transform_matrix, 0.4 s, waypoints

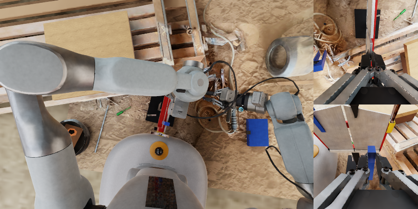R 388 -142 435, 9 81 -57, 99 -11 0, 14. L 363 -20 446, 1 6 -100, 10 99 6, 4. Camera 258 37 1233, 8 1 -100, 13 -99 0
right matrix: 0.059 0.994 0.091 0.388 0.571 -0.109 0.814 -0.142 0.819 0.004 -0.574 0.435; gripper: 0.014
left matrix: -0.995 0.096 0.006 0.363 0.096 0.994 0.056 -0.020 -0.001 0.056 -0.998 0.446; gripper: 0.004

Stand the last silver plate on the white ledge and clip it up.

right matrix: 0.044 0.994 0.098 0.405 0.412 -0.107 0.905 -0.113 0.910 0.000 -0.415 0.474; gripper: 0.000
left matrix: -0.996 0.094 0.006 0.363 0.094 0.994 0.058 -0.020 0.000 0.058 -0.998 0.446; gripper: 0.000
